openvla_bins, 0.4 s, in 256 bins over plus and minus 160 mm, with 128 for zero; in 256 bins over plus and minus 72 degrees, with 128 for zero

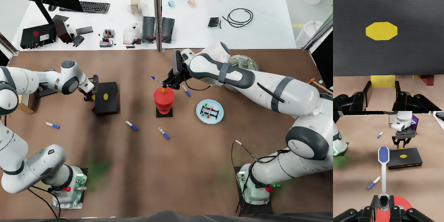R -6 -141 1011, -71 32 63, -2 -90 44, 22. L -511 -92 1322, 0 44 90, 12 89 -44, 41. Camera 1208, 0 -44 -90

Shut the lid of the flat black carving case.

128 128 128 128 128 128 0 127 132 135 128 128 128 0
